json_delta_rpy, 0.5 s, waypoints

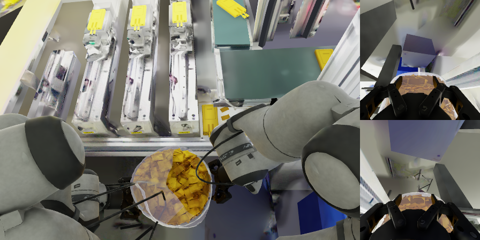R 276 -8 635, -6 57 -82, -99 -14 -2, 88. L 239 226 642, 14 -69 -71, 98 17 3, 88. Camera 10 18 1558, 53 7 -85, -1 -100 -9

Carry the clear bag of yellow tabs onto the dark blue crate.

{"right": {"position": {"x": -13.3, "y": -75.5, "z": -37.7}, "rotation": {"roll": 6.9, "pitch": 0.6, "yaw": -9.3}}, "left": {"position": {"x": 27.2, "y": -160.8, "z": -31.3}, "rotation": {"roll": -6.4, "pitch": -1.4, "yaw": -12.5}}}
